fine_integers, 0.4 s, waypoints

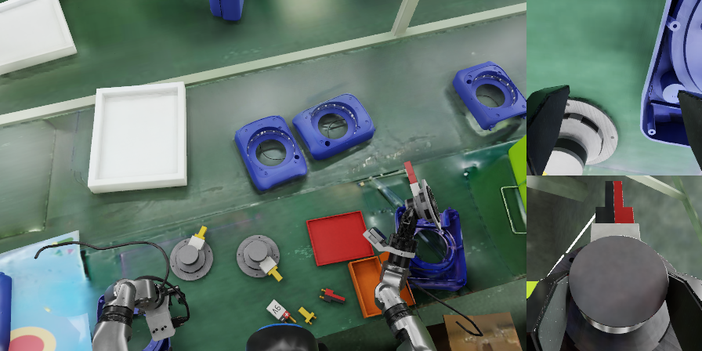R 360 -330 242, 84 -29 46, -29 47 83, 52. L 203 261 98, -3 -12 -99, -23 97 -11, 68. Camera 47 34 1167, 42 -2 -91, -6 -100 0
36018,-32954,24151,7874,8122,7918,5178,20340,26068,9779,3496,-30754,1835,6816

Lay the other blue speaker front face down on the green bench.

35609,-37269,23780,10482,6964,7617,1060,16500,29381,8473,1945,-29158,86,6850
